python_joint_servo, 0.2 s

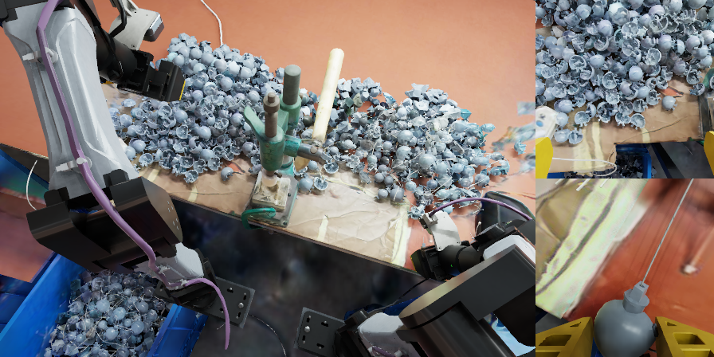R joints -41 89 45 -41 -17 -74, 224 -291 28, 25 16 -95, 55 -83 0, 34. L joints 39 90 110 -87 18 37, 279 326 313, 48 0 -88, -1 -100 -1, 93. Camera -35 1 702, 44 14 -88, 31 -95 0
right.servo_j([-0.718, 1.559, 0.788, -0.712, -0.296, -1.288])
right.gripper.move(0.034)
left.servo_j([0.688, 1.576, 1.920, -1.517, 0.306, 0.641])
left.gripper.move(0.093)

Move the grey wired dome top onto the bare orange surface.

right.servo_j([-0.724, 1.568, 0.784, -0.708, -0.331, -1.300])
right.gripper.move(0.030)
